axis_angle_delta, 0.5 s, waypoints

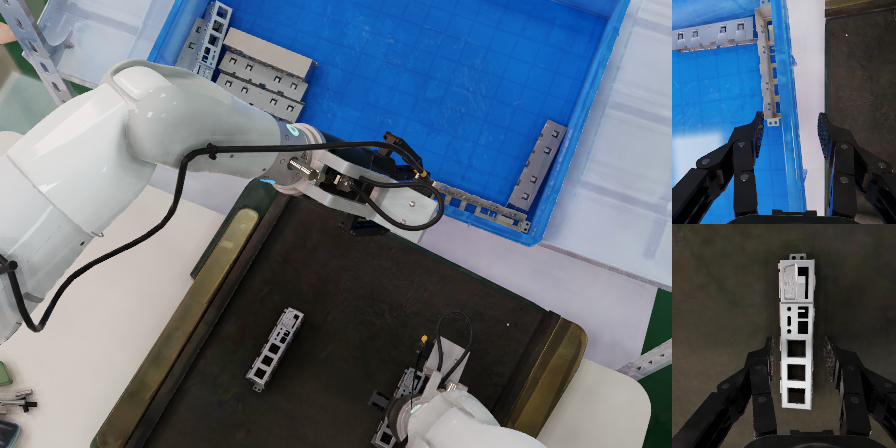R 458 -40 72, 20 14 -97, -6 -99 -16, 42. L 640 35 379, 39 -45 -80, -87 10 -48, 44. Camera 223 -41 1285, 36 16 -92, 40 -92 0

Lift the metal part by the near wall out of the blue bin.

right position: 1.0 -1.4 12.0; rotation: 0.20 -0.20 0.96 0.2; gripper: 4.2
left position: 0.0 -0.1 0.0; rotation: -0.27 0.96 0.09 0.1; gripper: 4.4
